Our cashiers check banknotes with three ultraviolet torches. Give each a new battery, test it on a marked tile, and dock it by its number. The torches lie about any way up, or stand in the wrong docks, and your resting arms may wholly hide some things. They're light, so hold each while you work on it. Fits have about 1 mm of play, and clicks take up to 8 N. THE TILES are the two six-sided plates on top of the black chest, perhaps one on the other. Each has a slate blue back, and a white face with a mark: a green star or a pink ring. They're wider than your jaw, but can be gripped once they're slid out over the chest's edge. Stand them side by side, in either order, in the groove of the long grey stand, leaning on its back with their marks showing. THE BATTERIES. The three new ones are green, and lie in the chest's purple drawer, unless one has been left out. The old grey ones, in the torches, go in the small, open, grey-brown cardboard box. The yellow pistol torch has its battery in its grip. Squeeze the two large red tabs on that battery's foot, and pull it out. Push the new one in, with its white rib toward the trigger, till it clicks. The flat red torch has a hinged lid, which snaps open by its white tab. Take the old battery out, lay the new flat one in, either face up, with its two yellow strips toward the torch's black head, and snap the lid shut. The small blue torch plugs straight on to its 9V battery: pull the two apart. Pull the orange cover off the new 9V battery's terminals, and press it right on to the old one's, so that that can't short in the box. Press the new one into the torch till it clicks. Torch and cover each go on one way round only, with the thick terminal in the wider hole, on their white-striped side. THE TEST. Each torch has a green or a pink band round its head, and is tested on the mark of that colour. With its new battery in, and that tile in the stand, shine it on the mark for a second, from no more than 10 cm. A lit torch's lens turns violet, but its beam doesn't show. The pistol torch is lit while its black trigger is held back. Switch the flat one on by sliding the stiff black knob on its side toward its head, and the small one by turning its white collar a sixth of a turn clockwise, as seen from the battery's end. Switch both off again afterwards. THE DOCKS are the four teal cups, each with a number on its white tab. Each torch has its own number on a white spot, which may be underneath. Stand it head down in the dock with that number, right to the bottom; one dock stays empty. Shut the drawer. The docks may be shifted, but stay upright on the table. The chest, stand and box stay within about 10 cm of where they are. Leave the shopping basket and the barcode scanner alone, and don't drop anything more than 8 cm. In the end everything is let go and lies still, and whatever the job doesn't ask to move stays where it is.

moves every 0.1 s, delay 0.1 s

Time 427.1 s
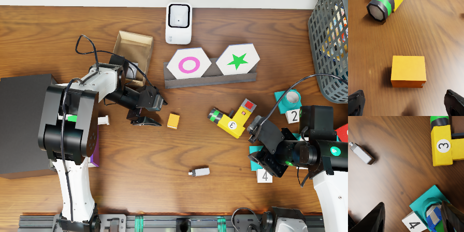C570 R555687293462589525562504579049 L494715325580557480476499403071

R476516494503472507500
R476518494503472507500
R476519493502472507500
R476520492502472508500
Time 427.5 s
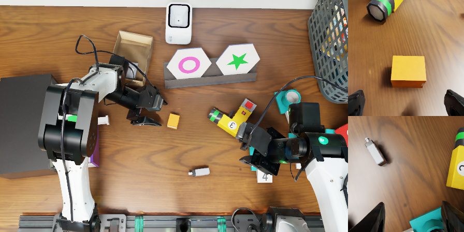C570 R549693292450585514535505594049 L494715325580557480476499403071

R477521492502472508500
R477521492502472508500
R477521492502472508500
R477521491502472508500
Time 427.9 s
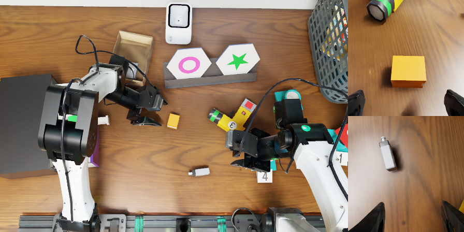C570 R542700291443582501508504600049 L494715325580557480476499403071

R478521491502473507500
R484514492501480506500
R486512492501487505500
R487510493501491504500
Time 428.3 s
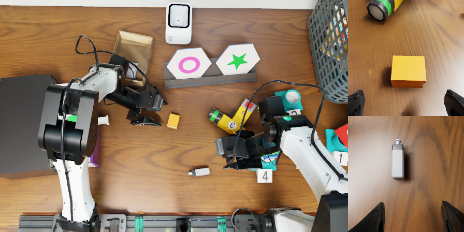C570 R537706290440579489485503599049 L494715325580557480476499403071

R487511491498493503500
R489511490497495502500
R490510492497496502500
R491509491497497502500
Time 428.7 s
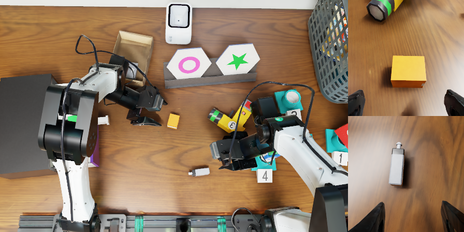C570 R534709290439578487477499597049 L494715325580557480476499403071

R491509491496497502500
R491509491496497502500
R492508492496498501500
R494506492496499501500
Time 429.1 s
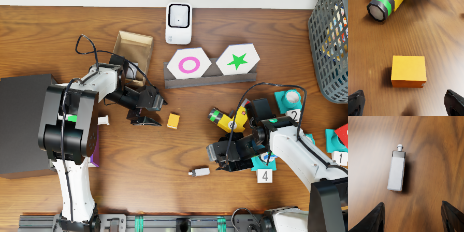C570 R532711290439578485474498597049 L494715325580557480476499403071

R496504492495500501500
R497503492495500501500
R497503493495500501500
R497502493496500501500
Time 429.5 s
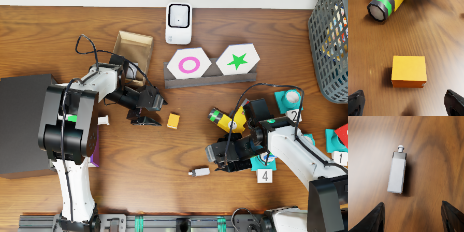C570 R532712290439578485473498596049 L494715325580557480476499403071

R497502494496500501500
R498501495497500501500
R498501497
R499500498
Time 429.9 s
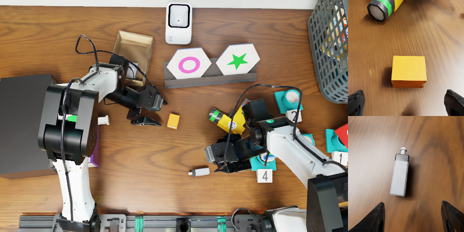C570 R531713289439577483473499596049 L494715325580557480476499403071

hold
hold
hold
L506507495
L512512490
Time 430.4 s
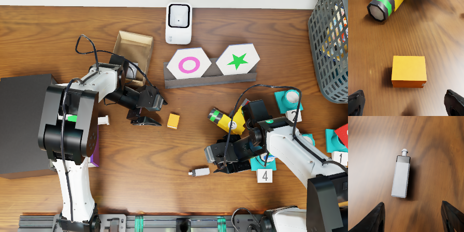C570 R531713288438577482473500596049 L494715326580557480476499403071

L515516484
L513513480496501501500
L513509484496501500500
L512507490
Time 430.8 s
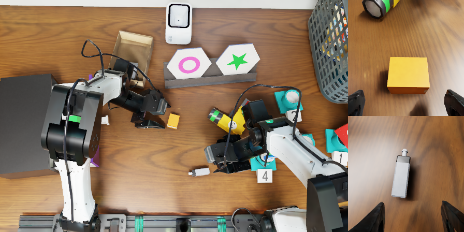C570 R531713288438577482473500596049 L497719324580557481477501403071

L512508491
L511509489497501500500
L510510488496501500500
L510511488495501500500
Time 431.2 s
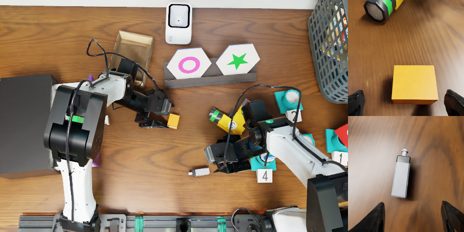C570 R531713288438577482473500596049 L500720325580557482476502403071

L510512488496500500500
L509510489496500500500
L506508488496500500500
L504507489496501500500
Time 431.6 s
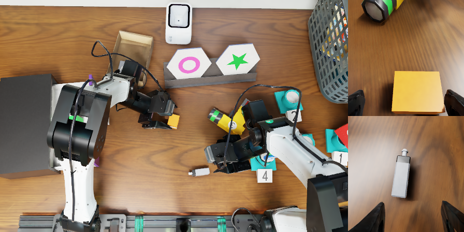C570 R531713288438577482473500596049 L502721325580557482477502403071

L503507489496501500500
L503506489497501500500
L503505490497501500500
L503505489497501500500
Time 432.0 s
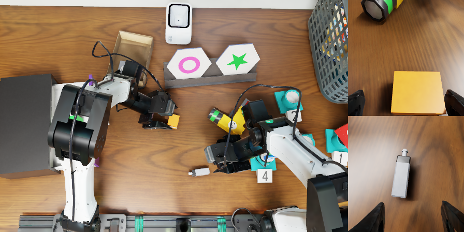C570 R531713288438577482473500596049 L503722325580557482477501403071

L502504491
L501503494
L501501497
hold
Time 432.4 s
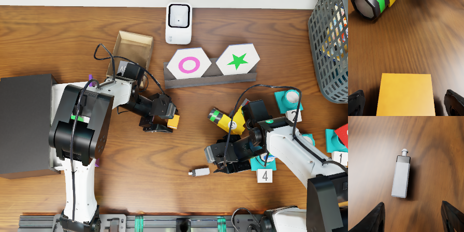C570 R531713288438577482473500596049 L503723322580557480476499403071

hold
hold
hold
L500499500500500499460
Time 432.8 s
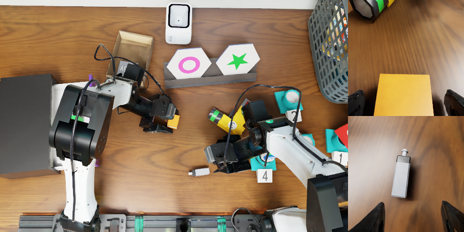C570 R531713288438577482473500596049 L503723322580557480476498403071

L500499501500500500460
L500500500500500500460
L500500501500500500462
L500500501500500500462
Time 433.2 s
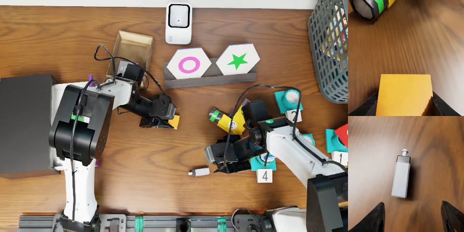C570 R531713288438577482473500596049 L503723322580557480476498403038

L500500501500500500462
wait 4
R500500499 L500493501
L500487501
L500483502
L500480504
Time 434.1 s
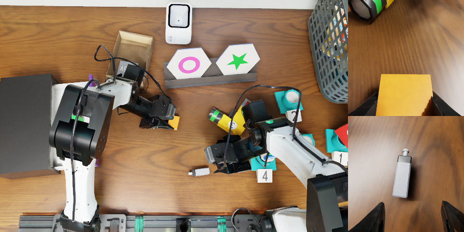C570 R531713288438577482473501596049 L503723321580556478476496403038

L501478507505500500490
L502475509506500499490
L502473510507500499490
L502473510507500499490
